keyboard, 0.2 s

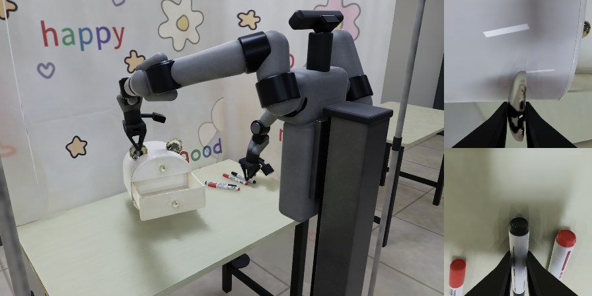R 115 676 1471, -15 98 14, -71 0 -70, 14. L -295 437 1211, 8 100 4, 38 1 -93, 16. Camera 694, 0 34 94, 100 0 0

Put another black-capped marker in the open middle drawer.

R> a3 r15 s6 q1 x14 L> x13
